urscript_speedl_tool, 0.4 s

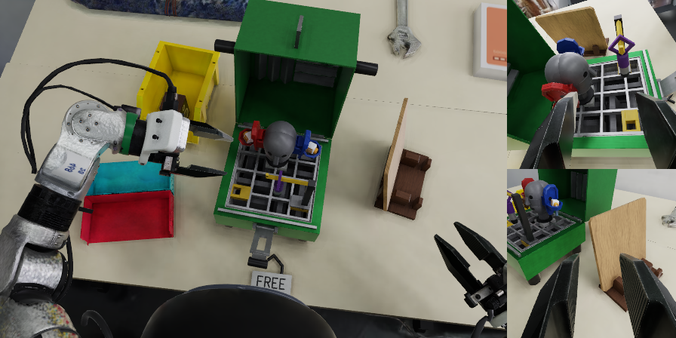R 258 509 124, -47 16 87, 88 1 48, 26. L -45 500 239, 93 36 -4, -14 25 -96, 41. Camera 683, 0 92 40, 100 0 0

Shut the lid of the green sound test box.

speedl(in_tool([0.000, 0.000, 0.000, 0.00, 0.00, 0.00]), a=5) # right
rq_move(171) # right
speedl(in_tool([-0.007, -0.147, -0.050, 0.61, -0.46, 0.92]), a=5) # left
rq_move(123) # left
